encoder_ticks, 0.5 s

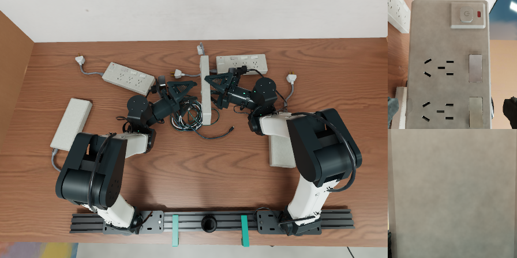R joints 16 119 54 65 -53 92, 426 0 181, 39 92 -1, -3 0 -100, 86. L joints -11 108 39 68 47 -91, 404 57 184, 54 -84 -2, 3 -1 100, 92. Camera 75 31 788, 32 3 -95, 0 -100 -3
2230,3403,2658,2793,1447,3090,86,1926,3277,2489,2820,2585,1014,92

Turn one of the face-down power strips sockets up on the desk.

2230,3397,2656,2797,1448,3092,74,1926,3277,2489,2820,2585,1015,92
